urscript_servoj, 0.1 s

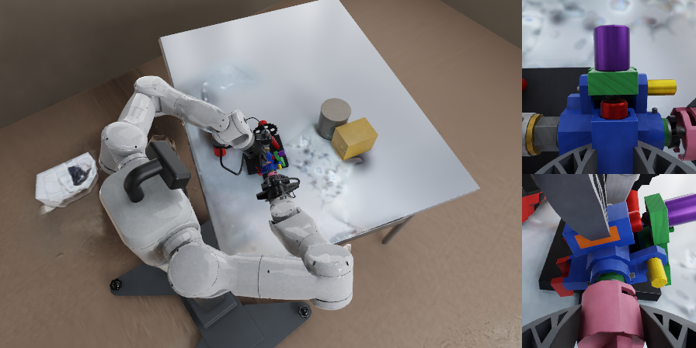R joints 14 -47 -54 -118 72 -11 -13, 394 15 111, 41 76 -50, 91 -38 18, 38. L joints -153 39 162 -124 -133 42 73, 410 91 139, 42 -17 -89, -39 -92 -1, 25. Camera -6 -449 1199, 30 41 -86, 81 -59 0
servoj([0.2389, -0.8271, -0.9339, -2.0525, 1.2554, -0.1871, -0.2335]) # right
rq_move(147) # right
servoj([-2.6742, 0.6745, 2.8203, -2.1626, -2.3230, 0.7293, 1.2793]) # left
rq_move(184) # left

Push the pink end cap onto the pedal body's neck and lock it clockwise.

servoj([0.2358, -0.8381, -0.9264, -2.0492, 1.2634, -0.1818, -0.2386]) # right
rq_move(255) # right
rq_move(255) # left
